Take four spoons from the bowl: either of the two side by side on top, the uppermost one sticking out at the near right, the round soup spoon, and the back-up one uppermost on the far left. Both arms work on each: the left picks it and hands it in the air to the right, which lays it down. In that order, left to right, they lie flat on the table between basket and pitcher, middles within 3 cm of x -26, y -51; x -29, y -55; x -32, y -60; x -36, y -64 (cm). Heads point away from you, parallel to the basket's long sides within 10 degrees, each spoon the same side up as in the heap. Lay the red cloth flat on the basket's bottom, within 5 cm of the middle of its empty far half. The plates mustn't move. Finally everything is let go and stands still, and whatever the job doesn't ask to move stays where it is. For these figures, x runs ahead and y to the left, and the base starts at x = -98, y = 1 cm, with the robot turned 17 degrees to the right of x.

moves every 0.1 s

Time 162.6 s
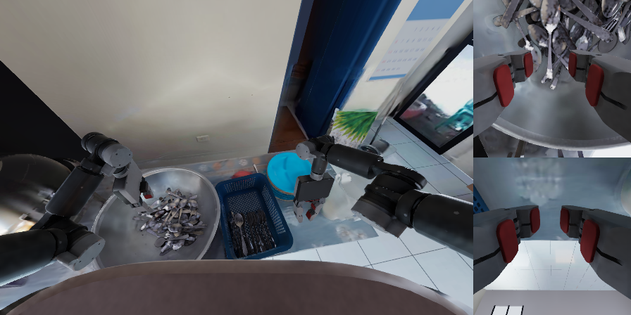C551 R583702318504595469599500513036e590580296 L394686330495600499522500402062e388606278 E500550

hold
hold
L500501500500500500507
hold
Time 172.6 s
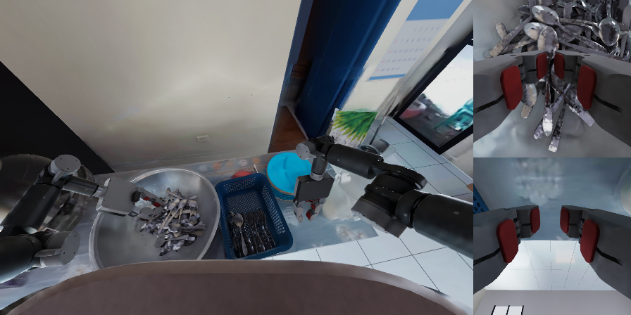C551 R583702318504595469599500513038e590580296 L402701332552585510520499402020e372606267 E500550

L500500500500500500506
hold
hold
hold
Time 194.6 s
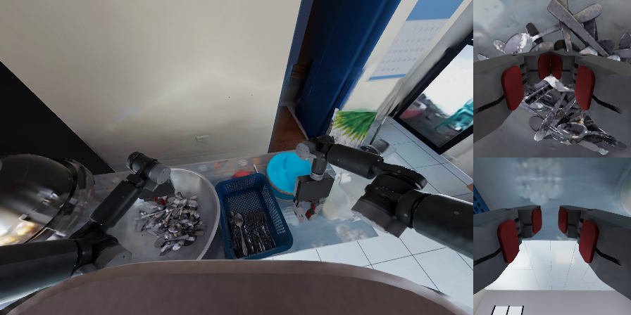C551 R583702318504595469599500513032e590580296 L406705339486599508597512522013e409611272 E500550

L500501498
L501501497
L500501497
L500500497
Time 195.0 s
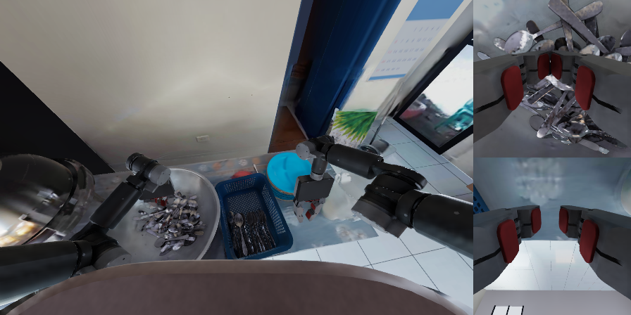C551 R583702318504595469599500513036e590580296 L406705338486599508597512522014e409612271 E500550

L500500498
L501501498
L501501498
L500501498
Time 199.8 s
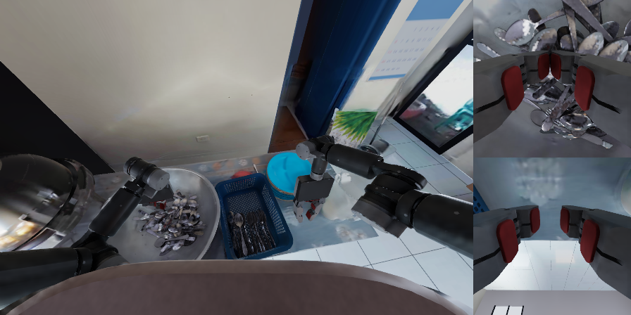C551 R583702318504595469599500513038e590580296 L406704334486599508597512522015e409615267 E500550

hold
hold
hold
hold
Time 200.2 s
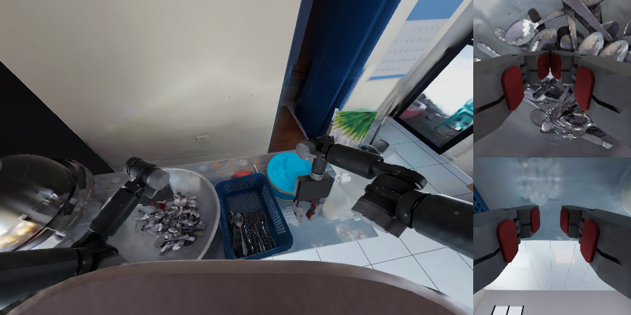C551 R583702318504595469599500513036e590580296 L406704334486599508597512522015e409615267 E500550

hold
hold
hold
hold
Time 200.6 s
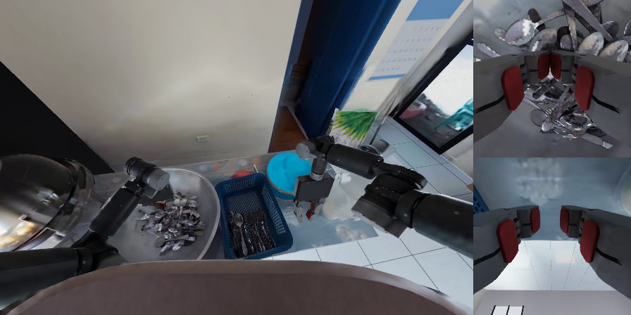C551 R583702318504595469599500513038e590580296 L406704334486599508597512522015e409615267 E500550

hold
hold
hold
hold
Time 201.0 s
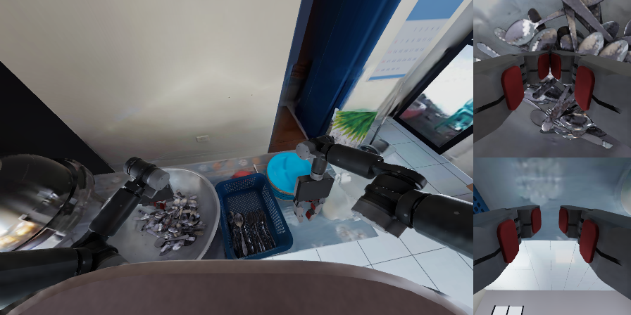C551 R583702318504595469599500513033e590580296 L406704334486599508597512522015e409615267 E500550

hold
hold
hold
L499491501500502500500
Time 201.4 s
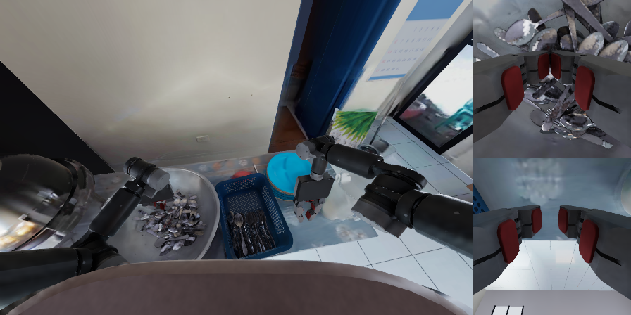C551 R583702318504595469599500513033e590580296 L406704334486599508597512522015e409615267 E500550

L499483502500504500500
L498485501500509501540
L497489499500513501540
L496492499500515501520
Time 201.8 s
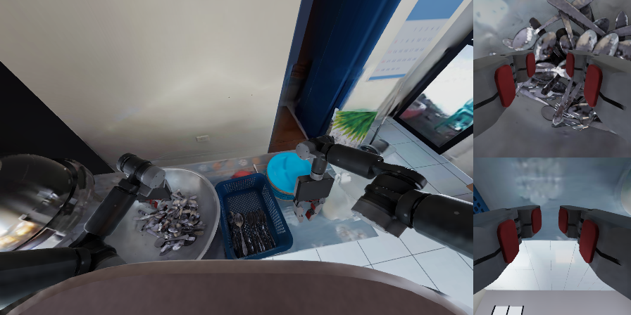C551 R583702318504595469599500513033e590580296 L406698334487599509599513509056e408615268 E500550

L495495497500516502507
L494496496500517502500
L495497495499517501506
L495496496499517502500
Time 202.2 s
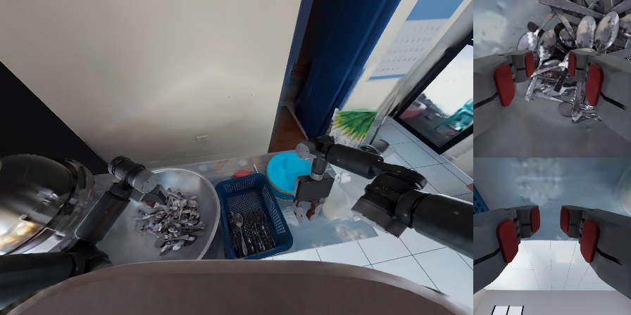C551 R583702318504595469599500513038e590580296 L404696332487598512598515484060e403616265 E500550

L495496497500517502500
L495496496500518501507
L494496496500517502500
L494496496500517502500
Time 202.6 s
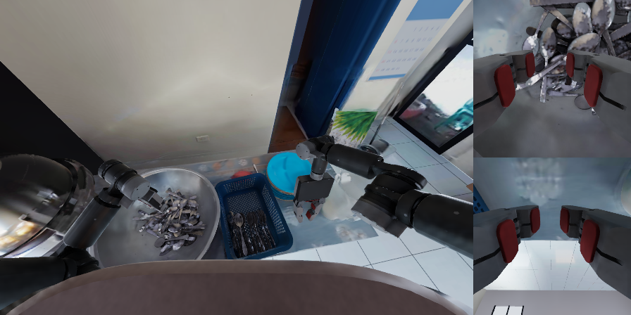C551 R583702318504595469599500513038e590580296 L401694331488598515589517458056e397618263 E500550

L495496496500517502506
L494496495500517502500
L495496496499518502500
L495496496499518502507
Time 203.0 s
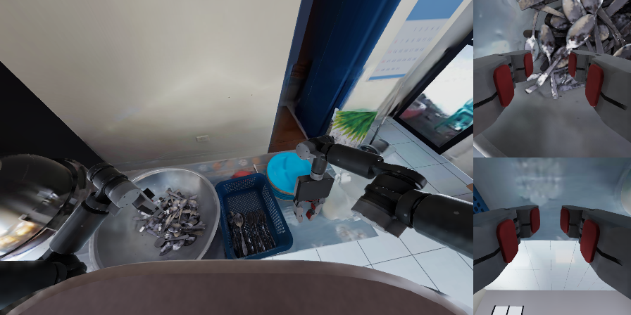C551 R583702318504595469599500513038e590580296 L399692328490598518572519433061e390618261 E500550

L494496496500517501500
L494497495500517501500
L494496496500517502505
L495496496499517502500
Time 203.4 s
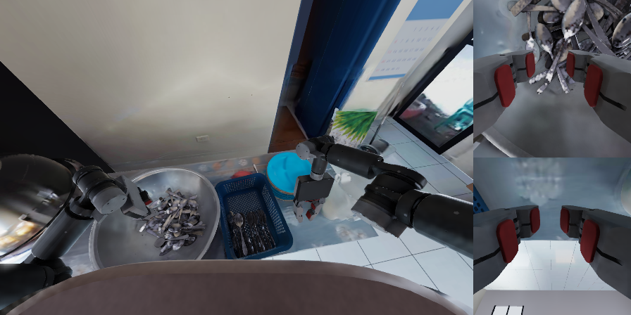C551 R583702318504595469599500513038e590580296 L397690327492598519554520419057e383617259 E500550

L495496496499518502500
L494495496500518502500
L494496496500517502500
L494496496500517502500e489498495
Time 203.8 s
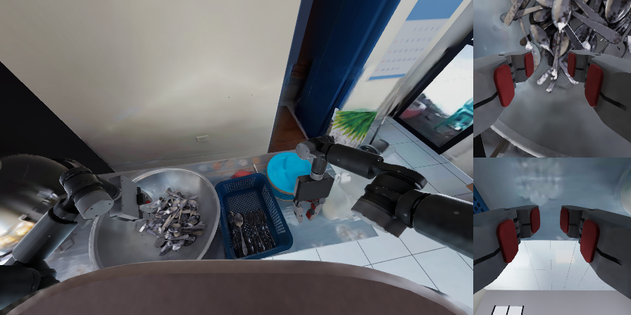C551 R583702318504595469599500513038e590580296 L395688325495598520530521407060e376615258 E500550

L494496496500517502500e489498495
L497498498500509500500
hold
hold
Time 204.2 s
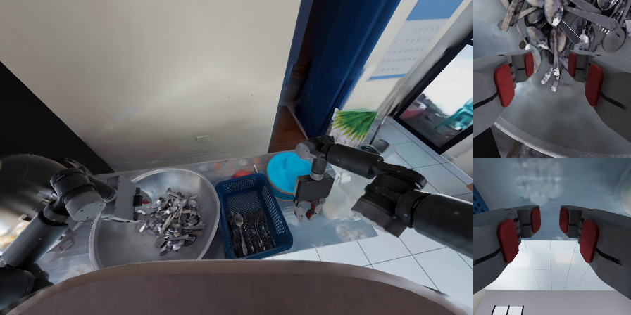C551 R583702318504595469599500513036e590580296 L394687324497598520515521403062e373614256 E500550

hold
L500501500500500500506
hold
hold
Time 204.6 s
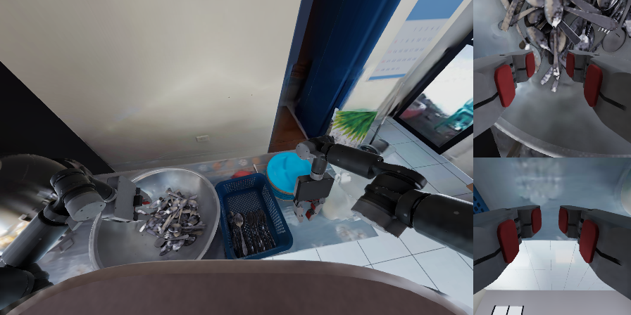C551 R583702318504595469599500513034e590580296 L394687324497598520515521403056e373614256 E500550

L500500500500500500507
hold
hold
L500501500500500500507
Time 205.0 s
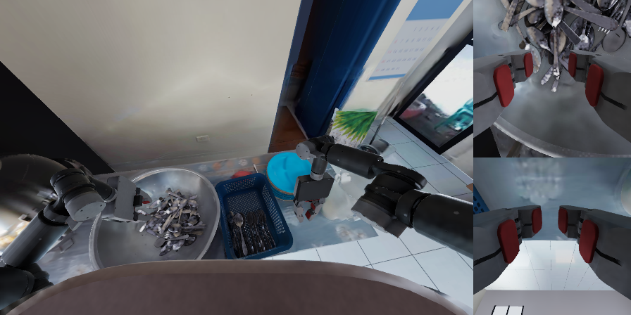C551 R583702318504595469599500513035e590580296 L394687324497598520515521403061e373614256 E500550

hold
hold
L500500500500500501507
hold
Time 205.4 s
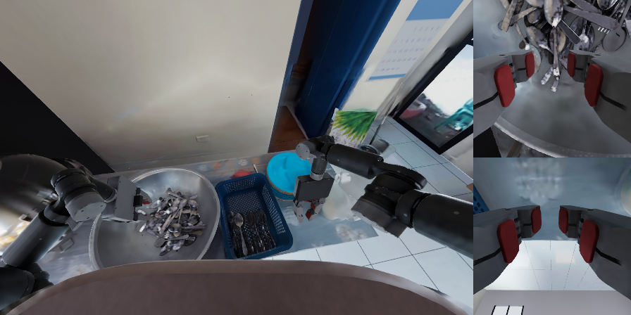C551 R583702318504595469599500513036e590580296 L394687324497598520515521403058e373614256 E500550

hold
L500501500500500500508
hold
hold
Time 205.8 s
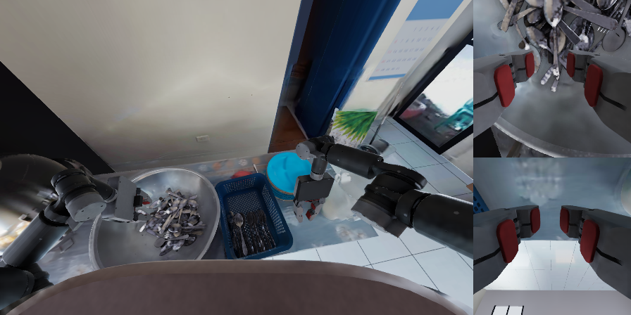C551 R583702318504595469599500513038e590580296 L394687324497598520515521403061e373614256 E500550

L500500500500500500506
hold
hold
L500501500500500500505
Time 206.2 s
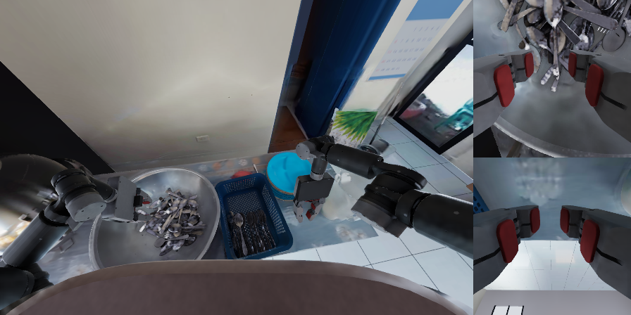C551 R583702318504595469599500513038e590580296 L394687324497598520515521403062e373614256 E500550

hold
hold
hold
hold
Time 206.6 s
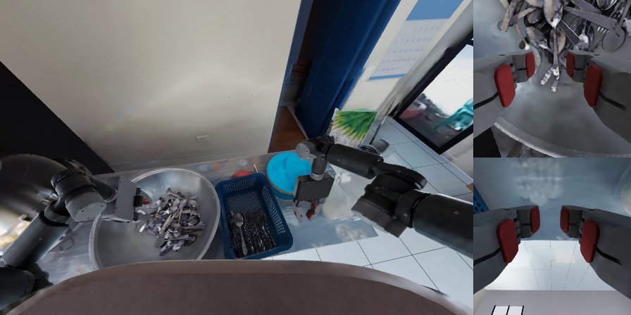C551 R583702318504595469599500513036e590580296 L394687324497598520515521403060e373614256 E500550

L500500500500500500505
hold
hold
L500501500500500500506
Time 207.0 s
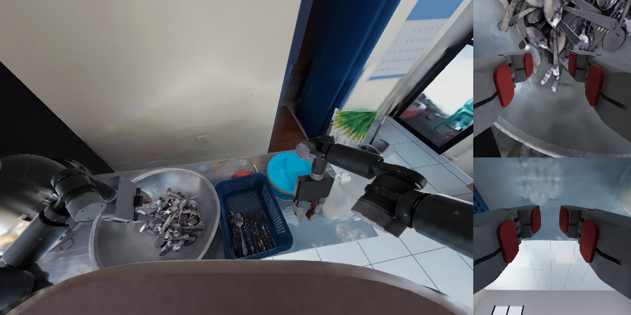C551 R583702318504595469599500513036e590580296 L394687324497598520515521403063e373614256 E500550

hold
hold
L500500500500500500507
hold
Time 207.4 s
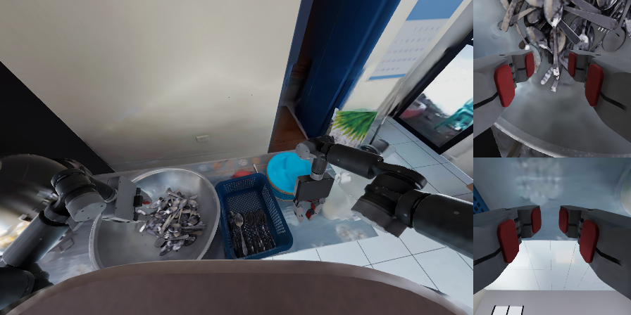C551 R583702318504595469599500513034e590580296 L394687324497598520515521403060e373614256 E500550

hold
L500501500500500500506
hold
hold
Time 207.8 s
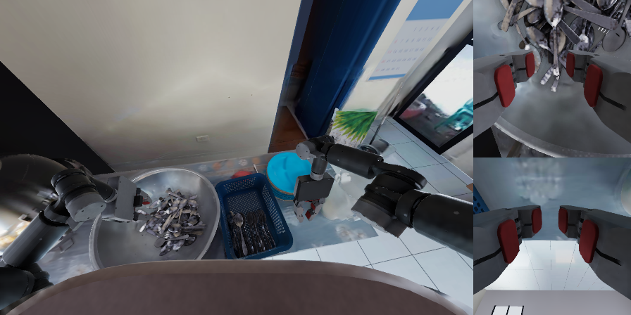C551 R583702318504595469599500513032e590580296 L394687324497598520515521403057e373614256 E500550

L499500500500500500507
hold
hold
hold
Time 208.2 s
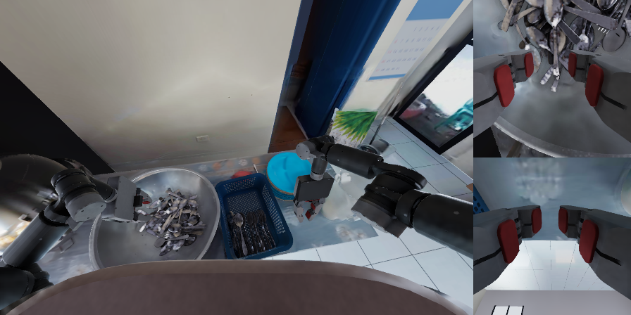C551 R583702318504595469599500513035e590580296 L394687324497598520515521403059e373614256 E500550

hold
L500501500500500500505
hold
hold
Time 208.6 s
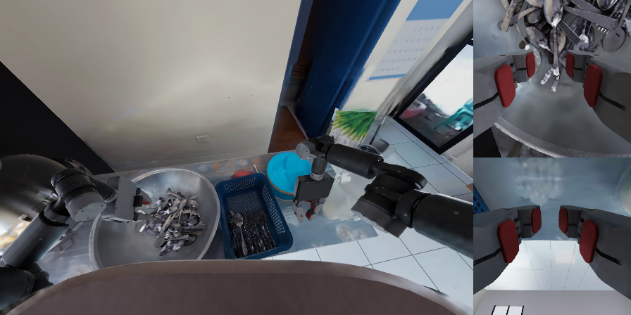C551 R583702318504595469599500513036e590580296 L394687324497598520515521403059e373614256 E500550

L500500500500500500507
hold
hold
L500501500500500500506
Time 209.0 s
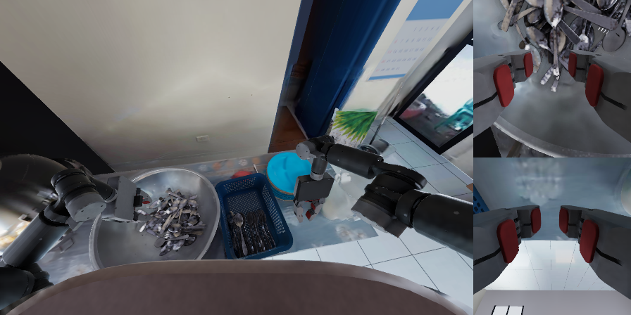C551 R583702318504595469599500513037e590580296 L394687324497598520515521403061e373614256 E500550

hold
hold
L500500500500500500506
hold
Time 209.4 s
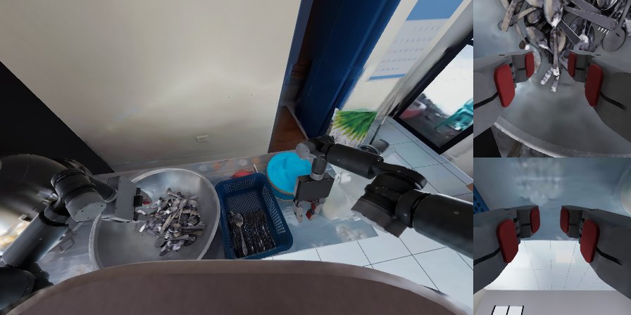C551 R583702318504595469599500513038e590580296 L394687324497598520515521403058e373614256 E500550

hold
L500501500500500500507
hold
hold
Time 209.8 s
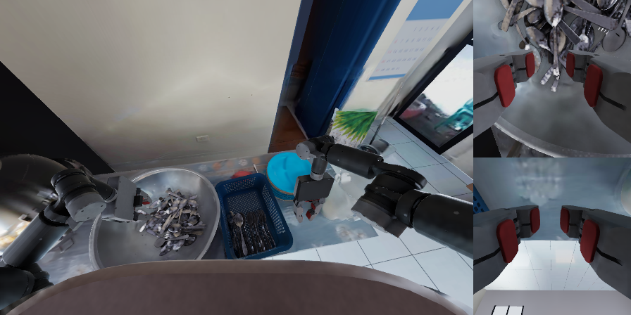C551 R583702318504595469599500513035e590580296 L394687324497598520515521403060e373614256 E500550

L500501499500500500506
hold
hold
L500500500500500500505
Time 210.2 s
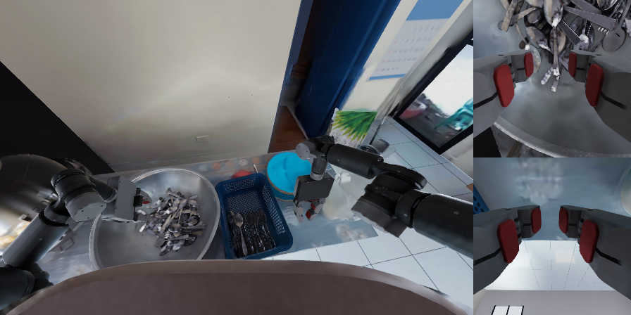C551 R583702318504595469599500513034e590580296 L394687324497598520515521403063e373614256 E500550

hold
hold
L500501500500500500505
hold
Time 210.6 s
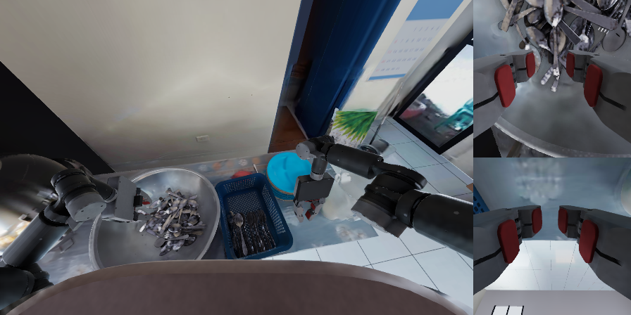C551 R583702318504595469599500513032e590580296 L394687324497598520515521403056e373614256 E500550

L504505501499500495467
L508509503499500490467
L505509504500500490500
L505510502499500490500
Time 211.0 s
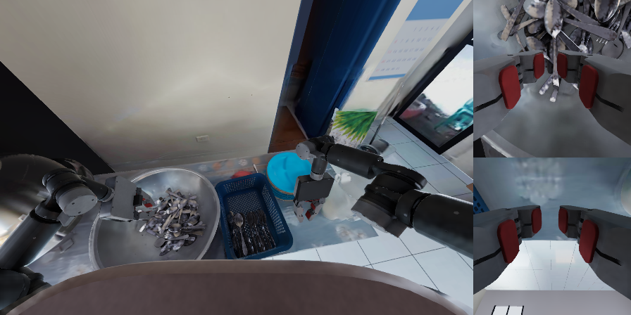C551 R583702318504595469599500513033e590580296 L397690325508598520516519403025e370614254 E500550

L506511502499500489500
L505510503499500490500
L504509502499499491500
L505508502500499491500
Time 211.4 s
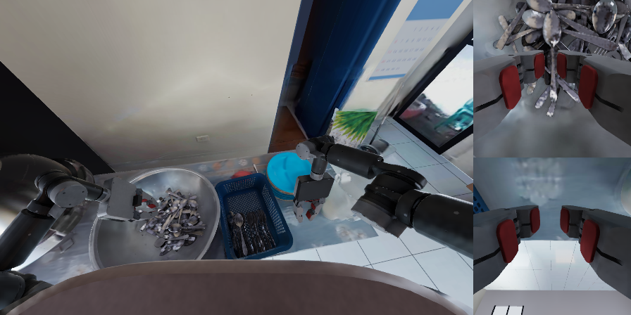C551 R583702318504595469599500513038e590580296 L400694326523596518519514403025e368613251 E500550

L505508502499500492500
L503507501499500493500
L503506503500500493506
L503507502500500494500
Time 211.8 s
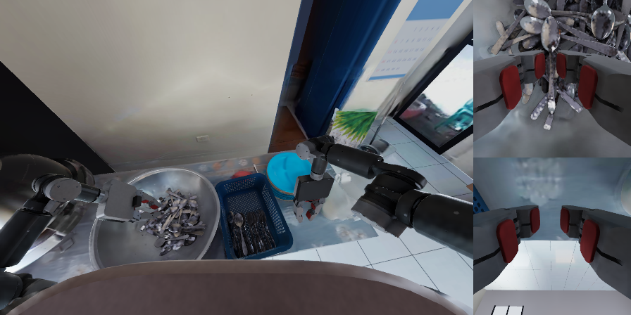C551 R583702318504595469599500513037e590580296 L402697326535592517520511403022e366612250 E500550

L503506501499500495500
L503505501499500495500
L503504502500500496500
L502504502500499496500
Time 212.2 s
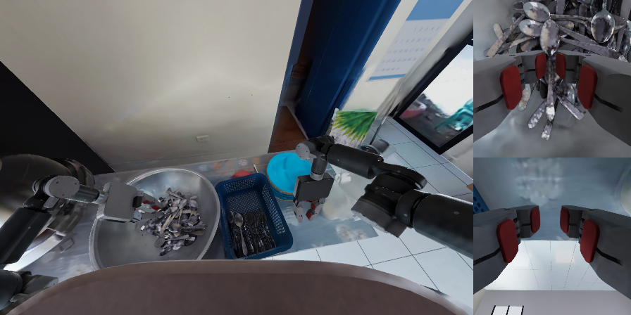C551 R583702318504595469599500513035e590580296 L404699327541590517520509402021e366611251 E500550

L502503501500499497500
L502503501500500497505
L502503501500501497500
L501503500499500498500
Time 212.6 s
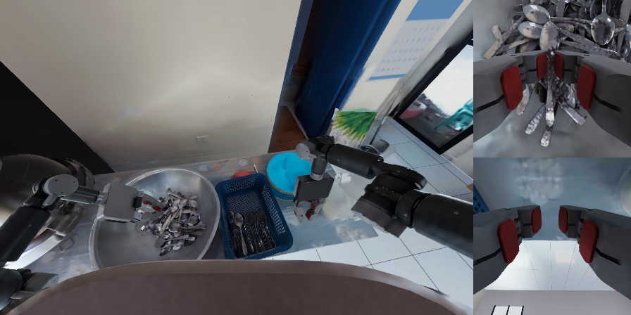C551 R583702318504595469599500513033e590580296 L404700327545588516521508402020e365611251 E500550

L501503501500500498500
L501503501500500498500
L501502501500500498500
L501502501500500498500
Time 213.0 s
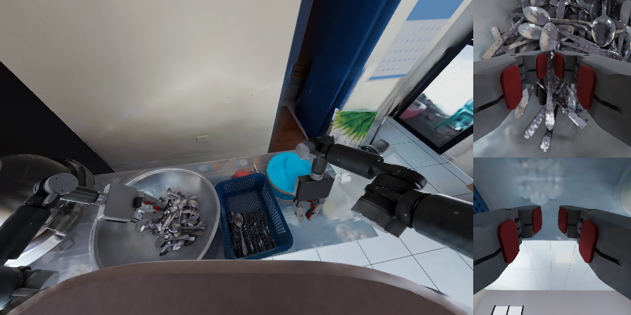C551 R583702318504595469599500513035e590580296 L405701327548586516521507402023e365610252 E500550

L501503501500500498505
L501502501500500498500
L501502500499500498500
L501502501500500498505
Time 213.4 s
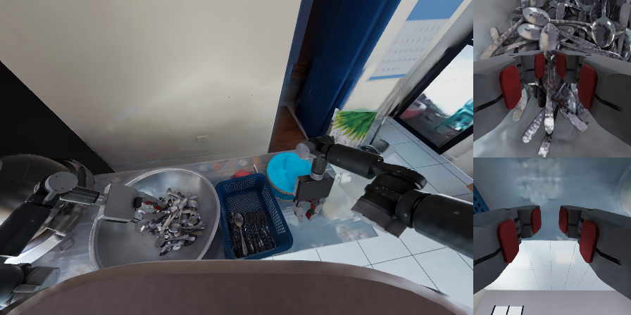C551 R583702318504595469599500513036e590580296 L406702328550585516521506402024e365610253 E500550

L501502501500500498500
L501503500500500498500
L502503501500500498500
L501502500500500498505
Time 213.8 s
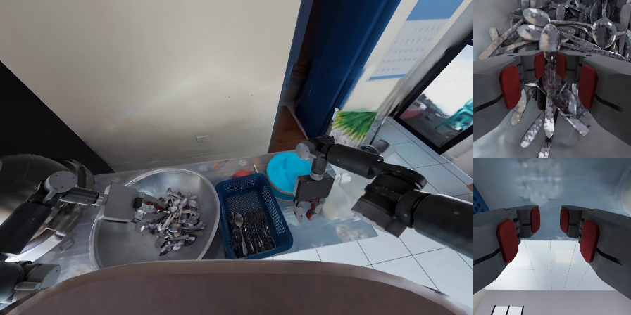C551 R583702318504595469599500513038e590580296 L406703328553583515521505402024e365609254 E500550

hold
hold
L499501500500500500505
hold
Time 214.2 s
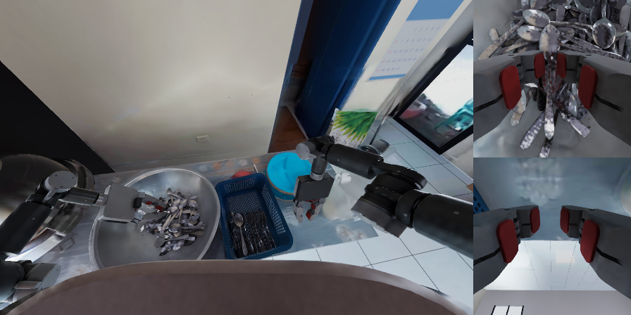C551 R583702318504595469599500513038e590580296 L406703328553583516521505402025e365609254 E500550

hold
hold
hold
hold
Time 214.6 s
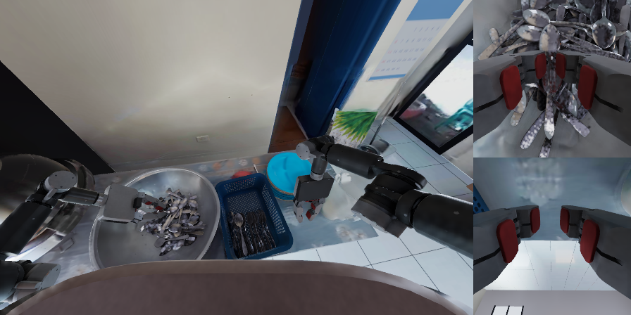C551 R583702318504595469599500513036e590580296 L406703328553583516521505402021e365609254 E500550

hold
L500500500500500500505
hold
hold
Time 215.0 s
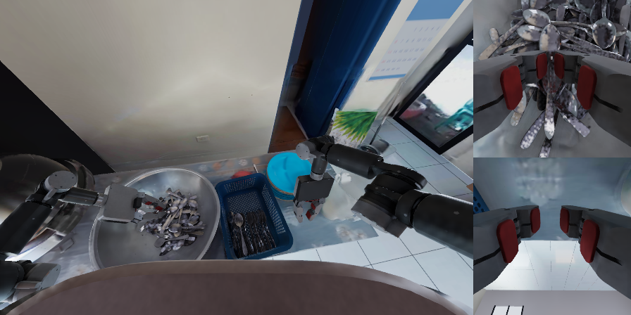C551 R583702318504595469599500513035e590580296 L406703328553583516521505402021e365609254 E500550

hold
hold
hold
hold
